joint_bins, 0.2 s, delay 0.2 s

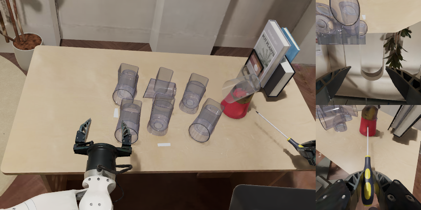R joints -89 -32 93 -87 11 35 54, 466 -406 100, 52 27 -81, 62 -77 14, 24. L joints 60 -15 -6 -126 138 30 -66, 420 249 201, 100 6 0, -6 100 1, 83. Camera -27 188 851, 63 -10 -77, 2 -99 14

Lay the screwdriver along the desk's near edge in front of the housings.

113 129 136 109 128 130 129 0 128 128 128 128 128 128 128 252
